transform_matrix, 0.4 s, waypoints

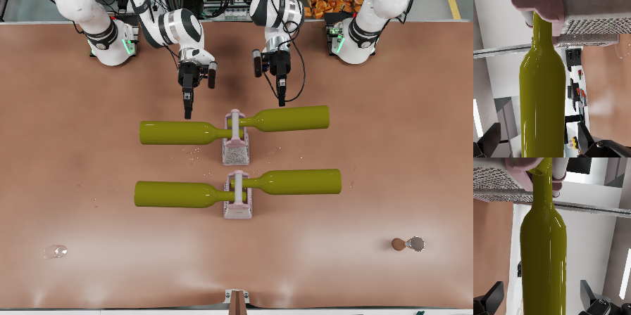R 407 -151 225, 100 1 0, 0 13 99, 89. L 358 165 223, 100 1 0, 0 14 -99, 89. Camera 832 8 1061, -31 0 -95, 1 100 0
right matrix: -0.006 -0.002 1.000 0.407 0.992 0.129 0.007 -0.151 -0.129 0.992 0.001 0.225; gripper: 0.089
left matrix: 0.009 0.003 1.000 0.358 -0.991 0.135 0.009 0.165 -0.135 -0.991 0.004 0.223; gripper: 0.089

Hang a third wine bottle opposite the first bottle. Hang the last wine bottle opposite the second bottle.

left matrix: 0.010 0.003 1.000 0.359 -0.992 0.128 0.010 0.163 -0.128 -0.992 0.005 0.223
